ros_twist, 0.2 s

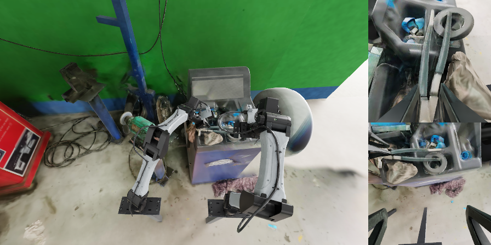R 272 -277 1110, 47 0 -88, -1 -100 0, 98. L 446 -139 933, 7 -75 -66, -99 -14 5, 27. Camera -120 -1 1676, 62 1 -79, 3 -100 0

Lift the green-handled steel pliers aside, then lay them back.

right_twist: {linear: {x: 0.000, y: 0.000, z: 0.000}, angular: {x: 0.00, y: 0.00, z: 0.00}}
right_gripper: {position: 0.098}
left_twist: {linear: {x: 0.015, y: -0.042, z: -0.025}, angular: {x: -0.03, y: -0.03, z: -0.09}}
left_gripper: {position: 0.026}
